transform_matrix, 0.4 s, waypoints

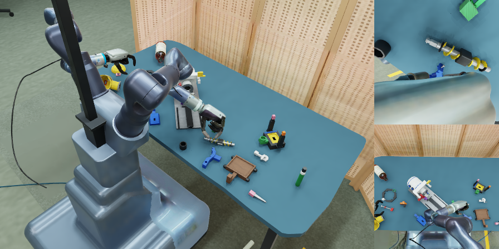R 327 -208 60, -38 -29 -88, 80 -58 -15, 23, tips -10 93 117, -27 113 147, -30 77 98, -43 78 81, -58 81 72. L 339 373 128, 37 -45 -82, 93 13 35, 57, tips -2 84 128, 14 128 150, 17 78 90, 32 83 76, 51 85 69. Camera -399 -758 994, 52 50 -69, 70 -71 1
right matrix: 0.468 0.800 -0.375 0.327 0.762 -0.580 -0.289 -0.208 -0.449 -0.151 -0.881 0.060; gripper: 0.023; thumb: -0.010 0.093 0.117; index: -0.027 0.113 0.147; middle: -0.030 0.077 0.098; ring: -0.043 0.078 0.081; little: -0.058 0.081 0.072
left matrix: 0.054 0.928 0.368 0.339 0.885 0.125 -0.447 0.373 -0.462 0.350 -0.815 0.128; gripper: 0.057; thumb: -0.002 0.084 0.128; index: 0.014 0.128 0.150; middle: 0.017 0.078 0.090; ring: 0.032 0.083 0.076; little: 0.051 0.085 0.069

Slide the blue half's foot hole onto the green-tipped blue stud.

right matrix: 0.764 0.464 -0.448 0.281 0.485 -0.871 -0.074 -0.245 -0.424 -0.161 -0.891 0.068; gripper: 0.029; index: -0.027 0.112 0.146
left matrix: 0.054 0.928 0.369 0.339 0.886 0.125 -0.446 0.373 -0.460 0.351 -0.816 0.128; gripper: 0.060
